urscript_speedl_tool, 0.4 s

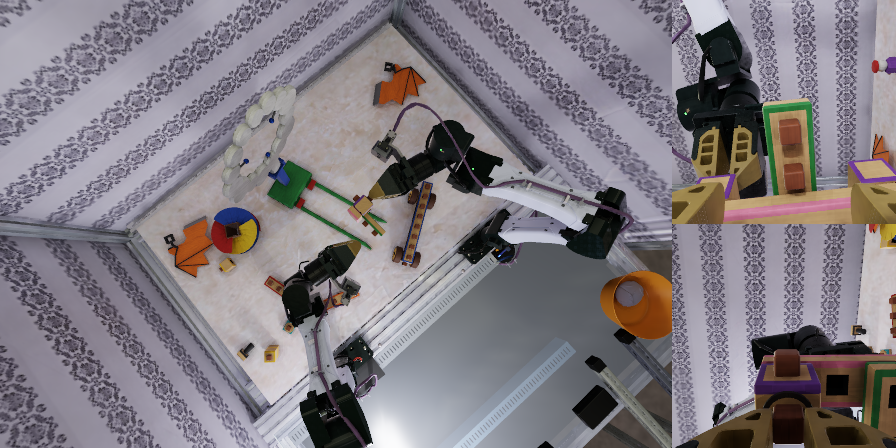R 77 641 136, -87 10 -49, 7 99 7, 13. L 39 711 27, 82 -3 58, -4 99 10, 55. Camera 950, -1 99 11, 100 1 0

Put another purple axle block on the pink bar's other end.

speedl(in_tool([-0.001, 0.021, 0.003, 0.05, -0.06, 0.02]), a=5) # right
rq_move(254) # right
speedl(in_tool([0.000, 0.000, 0.000, 0.00, 0.00, 0.00]), a=5) # left
rq_move(107) # left
